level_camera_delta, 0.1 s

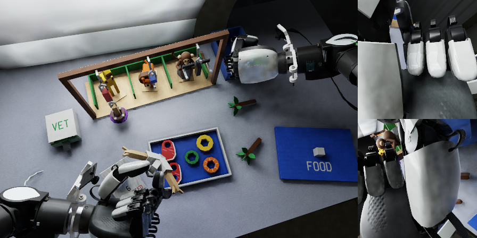R 164 563 424, -20 71 68, 96 0 29, 9, tips 24 89 77, 27 58 83, 23 74 8, 41 72 -2, 58 70 -13. L -48 447 82, 57 1 82, 80 24 -56, 14, tips 35 -91 67, 36 -55 75, 15 -76 6, 30 -74 -6, 46 -72 -18. Camera 636, 0 93 37, 100 0 0

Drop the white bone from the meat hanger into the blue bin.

R500500499500500500518t500503501i500497501 L500500500500500500486t500500500i500500500
